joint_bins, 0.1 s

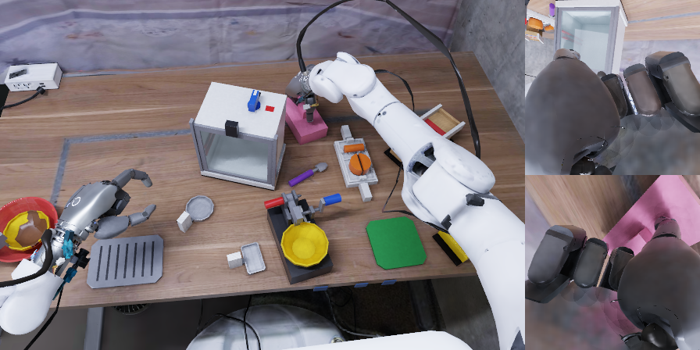R joints 5 -16 -59 -37 -59 14 30, 757 -159 53, 8 -33 -94, -95 -30 2, 52, tips -37 -127 250, -34 -190 251, -8 -135 152, 11 -139 143, 32 -146 135. L joints 91 88 9 -110 1 -22 38, 450 221 185, 34 -76 -56, 91 12 39, 37, tips -23 144 241, -22 187 241, 0 141 147, 18 145 139, 35 150 128. Camera 36 32 885, 53 -5 -84, -10 -100 0

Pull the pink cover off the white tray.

127 127 128 125 128 128 129 147 128 128 128 128 128 128 128 128 128 128 128 128 128 128 128 126 126 129 128 129 128 127 106 128 128 128 128 128 128 128 128 128 128 128 128 128 128 128
